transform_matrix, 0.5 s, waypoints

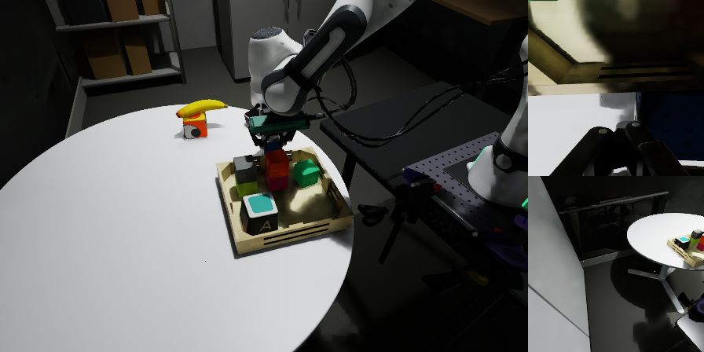R 454 -395 37, 0 0 -100, 97 -24 0, 45. Camera 801 263 653, -31 -65 -70, -90 44 0
matrix: 0.236 0.972 0.002 0.454 0.972 -0.236 -0.003 -0.395 -0.002 0.002 -1.000 0.037; gripper: 0.045

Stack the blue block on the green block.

matrix: 0.235 0.972 0.002 0.454 0.972 -0.235 -0.004 -0.394 -0.004 0.003 -1.000 0.097; gripper: 0.006
